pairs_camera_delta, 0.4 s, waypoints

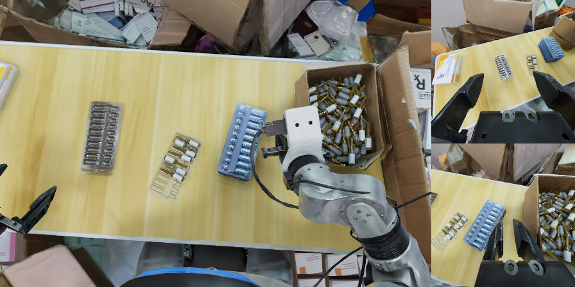R 118 -19 639, -14 -53 84, 99 -16 6, 14. L -281 56 546, 35 -59 73, 91 39 -13, 82. Camera 753, 0 -22 -98

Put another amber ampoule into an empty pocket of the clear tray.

R: position x=+100 y=-23 z=+5 rotation rx=-1.3 ry=+3.5 rz=+35.2 | L: position x=+0 y=+0 z=+0 rotation rx=+0.1 ry=+0.1 rz=+0.0 grip=+1
